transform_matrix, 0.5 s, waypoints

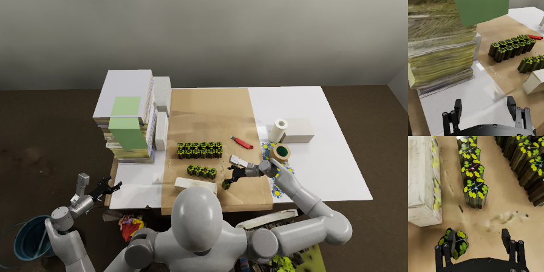R 393 -155 85, 20 68 -70, 96 -29 0, 71. L 303 435 222, 78 -50 -37, -47 -86 18, 71. Camera -98 -3 1229, 55 -1 -83, -1 -100 0
right matrix: 0.200 0.958 0.204 0.393 0.676 -0.285 0.680 -0.155 0.710 0.002 -0.704 0.085; gripper: 0.071
left matrix: 0.409 -0.473 0.780 0.303 -0.037 -0.863 -0.503 0.435 0.912 0.177 -0.371 0.222; gripper: 0.071

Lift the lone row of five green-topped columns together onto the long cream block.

right matrix: 0.199 0.959 0.203 0.393 0.676 -0.284 0.680 -0.156 0.710 0.002 -0.705 0.085
left matrix: 0.263 -0.774 0.576 0.416 0.037 -0.588 -0.808 0.304 0.964 0.234 -0.126 0.134
